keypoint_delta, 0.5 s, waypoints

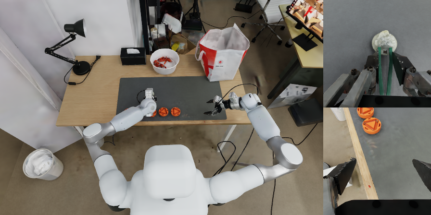R 280 1137 665, -70 67 24, 33 0 94, 88. L -93 1229 825, -1 70 71, 100 0 1, 24. Camera 1262, -1 86 51, 100 1 0

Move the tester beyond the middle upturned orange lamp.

R500500500498500496501500504 L510513501491499500506499499
